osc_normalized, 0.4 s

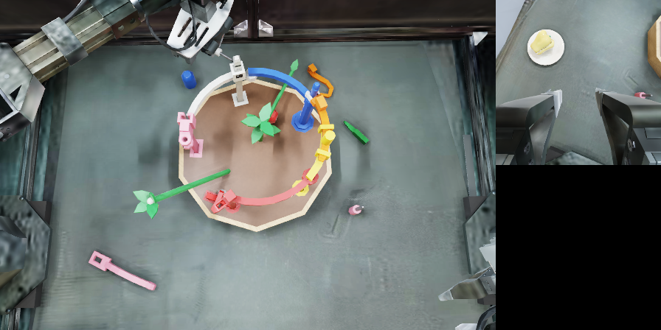R -76 -245 217, -19 47 -86, 92 38 0, 34. L 355 73 97, 7 5 -100, -86 51 -3, 12. Camera 2 5 718, 22 1 -98, -1 -100 -1

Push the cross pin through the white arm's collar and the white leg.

[0.000, 0.000, 0.000, 0.000, 0.000, 0.000, -0.10, -0.043, -0.003, 0.165, -0.149, -0.118, -0.369, 1.00]
